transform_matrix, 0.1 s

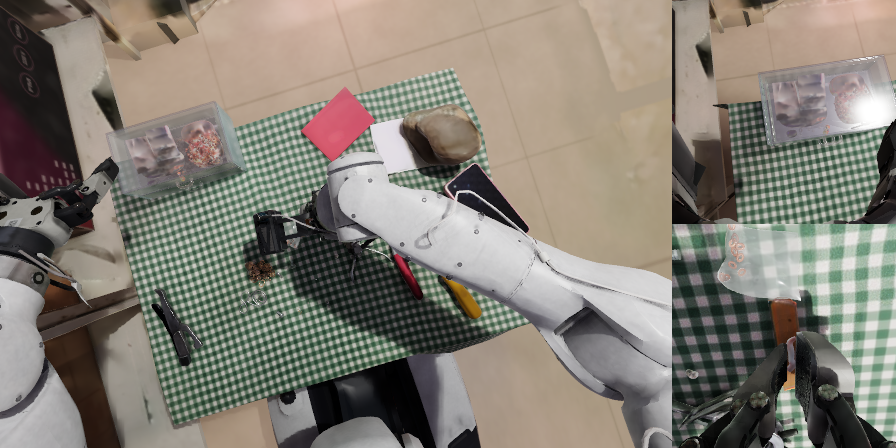R 419 -35 22, 3 33 -94, 100 -9 0, 5. L 559 241 250, 81 -14 -57, -16 -99 2, 120. Camera 374 -71 683, 3 0 -100, -29 -96 -1
right matrix: 0.080 0.996 0.033 0.419 0.941 -0.087 0.327 -0.035 0.329 0.004 -0.944 0.022; gripper: 0.005
left matrix: 0.566 -0.156 0.810 0.559 -0.074 -0.988 -0.139 0.241 0.821 0.019 -0.570 0.250; gripper: 0.120

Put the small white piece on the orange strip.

right matrix: 0.080 0.996 0.029 0.418 0.942 -0.085 0.323 -0.035 0.325 0.001 -0.946 0.014; gripper: 0.000
